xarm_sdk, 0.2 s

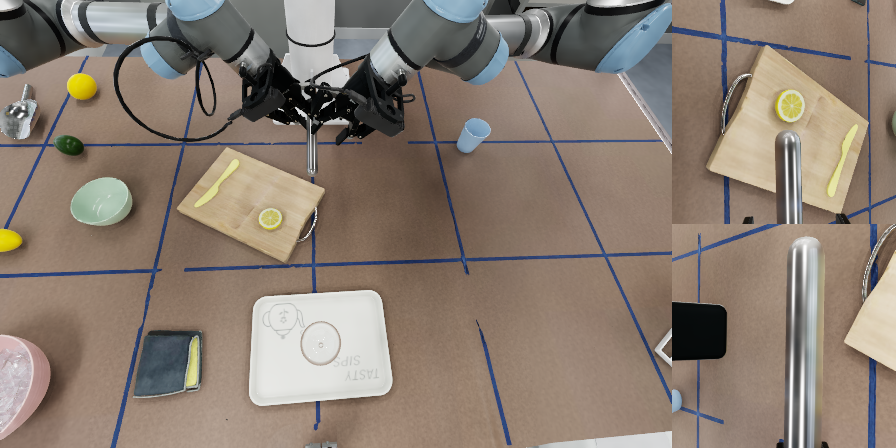R 311 -4 202, 1 55 -83, 0 -83 -55, 25. L 395 30 251, -1 -54 -84, -1 -84 54, 59. Camera 805 6 703, -41 6 -91, 5 100 5
right.set_servo_cartesian([310.7, -3.8, 201.5, -146.6, -0.2, -0.3])
right.set_gripper_position(239)
left.set_servo_cartesian([394.7, 30.0, 251.0, 147.4, 0.1, -0.5])
left.set_gripper_position(574)

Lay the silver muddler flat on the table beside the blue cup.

right.set_gripper_position(1)
left.set_servo_cartesian([393.6, 19.2, 229.3, 147.2, 0.1, -0.6])
left.set_gripper_position(579)
